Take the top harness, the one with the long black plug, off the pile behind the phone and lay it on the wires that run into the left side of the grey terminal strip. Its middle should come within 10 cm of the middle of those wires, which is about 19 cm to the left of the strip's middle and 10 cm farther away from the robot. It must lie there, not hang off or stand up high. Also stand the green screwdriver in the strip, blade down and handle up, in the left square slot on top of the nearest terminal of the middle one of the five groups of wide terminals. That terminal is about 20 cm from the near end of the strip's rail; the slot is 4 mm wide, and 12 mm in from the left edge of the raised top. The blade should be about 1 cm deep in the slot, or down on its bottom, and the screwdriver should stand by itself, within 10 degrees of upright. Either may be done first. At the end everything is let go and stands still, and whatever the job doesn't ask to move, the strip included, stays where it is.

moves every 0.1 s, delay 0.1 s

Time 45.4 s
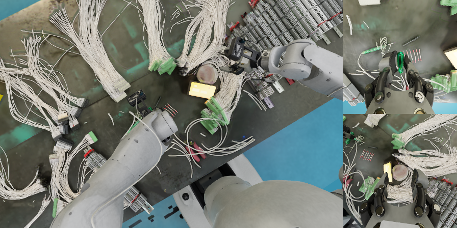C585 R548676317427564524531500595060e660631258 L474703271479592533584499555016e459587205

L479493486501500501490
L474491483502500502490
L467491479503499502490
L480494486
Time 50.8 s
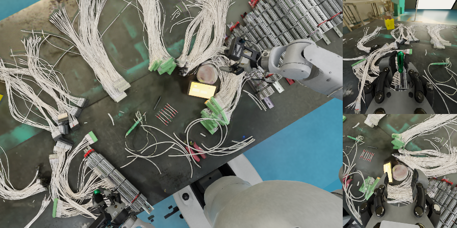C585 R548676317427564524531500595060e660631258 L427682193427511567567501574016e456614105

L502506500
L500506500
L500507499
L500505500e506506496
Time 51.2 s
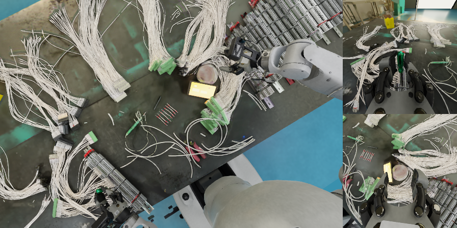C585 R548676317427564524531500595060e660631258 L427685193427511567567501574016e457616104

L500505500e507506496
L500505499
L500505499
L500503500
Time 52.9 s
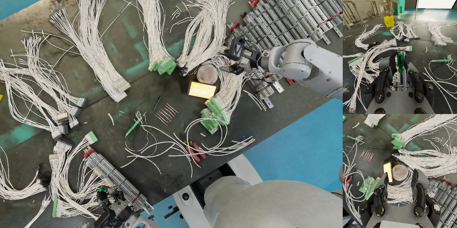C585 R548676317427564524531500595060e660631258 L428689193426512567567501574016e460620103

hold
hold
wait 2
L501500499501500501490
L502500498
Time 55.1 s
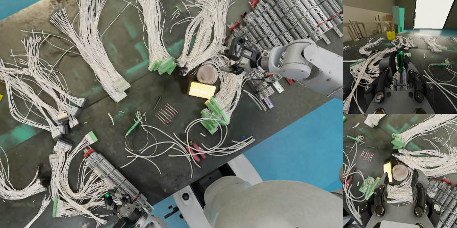C585 R548676317427564524531500595060e660631258 L434690187427485567567501574016e477635099

hold
Le507502497
Le507501497
hold
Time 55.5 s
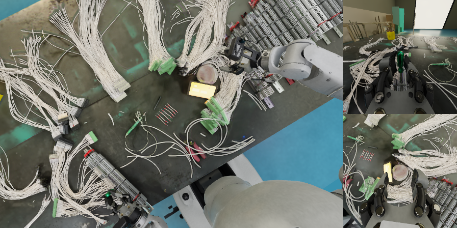C585 R548676317427564524531500595060e660631258 L434690188427485567567501574016e478636099

hold
hold
hold
hold
hold
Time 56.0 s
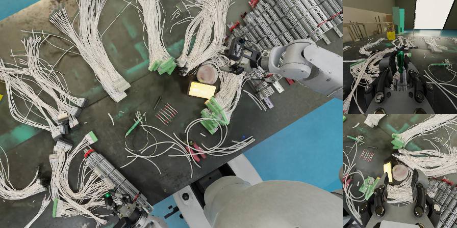C585 R548676317427564524531500595060e660631258 L434690187427485567567501574016e479636099

hold
L500500500500500500540
L500500500500500500540
L500500500500500500538
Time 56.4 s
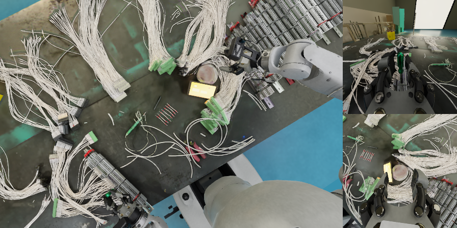C585 R548676317427564524531500595060e660631258 L434690187427485567567501574041e479636099

L501500500500500500519
L501500500500500500506
L500500500
hold
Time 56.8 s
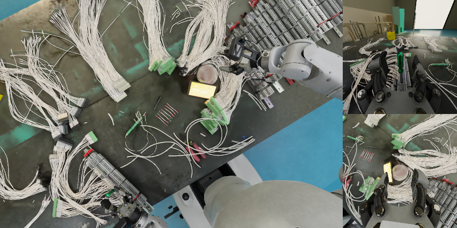C585 R548676317427564524531500595060e660631258 L434690187427485567567501574060e479635099

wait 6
L508499492
L517497485
L520492480498500497500
L518487479497500495500e514474478
L510476479494500492500e506457476
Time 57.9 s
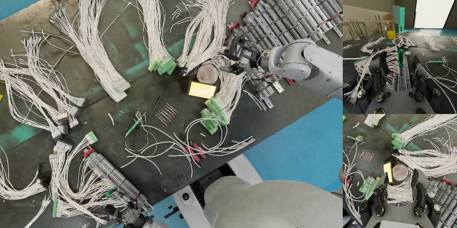C585 R548676317427564524531500595060e660631258 L440688182427488567567501574060e480630095

L503470477492499489500
L502479489495500494500
L503493498
hold
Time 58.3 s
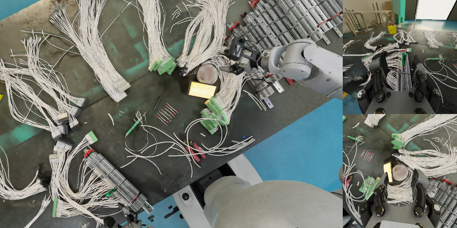C585 R548676317427564524531500595060e660631258 L442679175425500567567500575060e479615089

hold
hold
hold
hold
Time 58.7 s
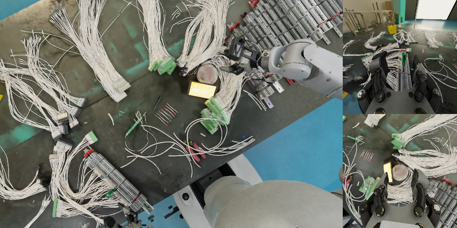C585 R548676317427564524531500595060e660631258 L442679175425500567567500575060e479615088

hold
hold
hold
hold
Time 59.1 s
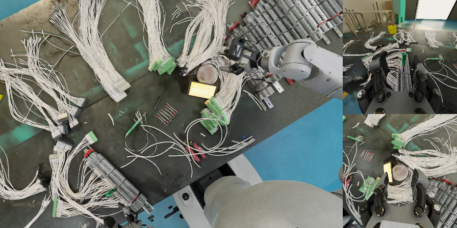C585 R548676317427564524531500595060e660631258 L442679175425500567567500575060e479615088

hold
hold
hold
hold
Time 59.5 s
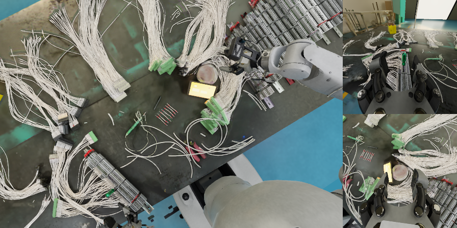C585 R548676317427564524531500595060e660631258 L442679175425500567567500575060e479615088

done
